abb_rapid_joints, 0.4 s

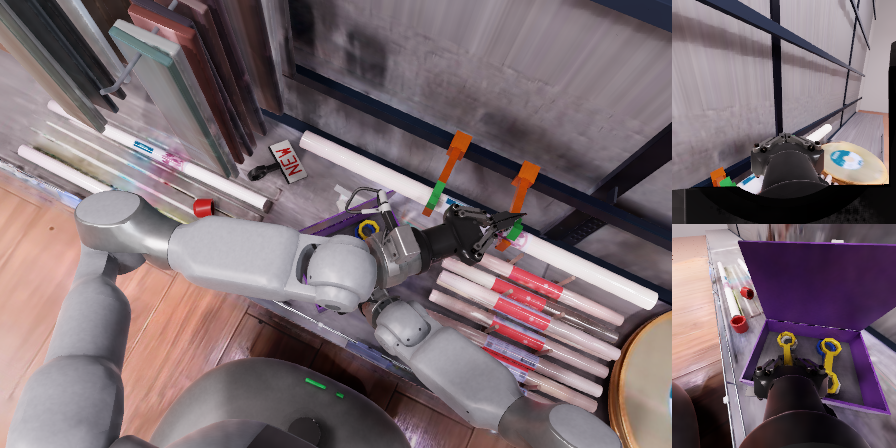R joints -6 65 -75 81 62 -16 7, 434 107 32, 30 61 -73, 89 -45 -1, 15. L joints 7 -59 39 -114 -66 21 -33, 542 -150 476, 72 -67 -18, -68 -74 0, 0. Camera 181 -19 1291, 26 13 -96, 45 -89 0
T_ROB_R: MoveAbsJ [-5.9,65.1,-75.4,80.9,61.6,-15.6,6.6], vmax, fine, tool0;
T_ROB_R: g_MoveTo 15.5;
T_ROB_L: MoveAbsJ [6.9,-58.6,39.4,-113.9,-65.8,20.8,-33.2], vmax, fine, tool0;
T_ROB_L: g_MoveTo 0.0;

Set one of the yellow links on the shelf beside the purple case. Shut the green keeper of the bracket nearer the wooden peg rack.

T_ROB_R: MoveAbsJ [-5.4,59.1,-68.3,91.5,68.9,-24.3,12.3], vmax, fine, tool0;
T_ROB_R: g_MoveTo 0.0;
T_ROB_L: MoveAbsJ [10.2,-57.9,40.4,-118.2,-63.4,20.6,-35.9], vmax, fine, tool0;
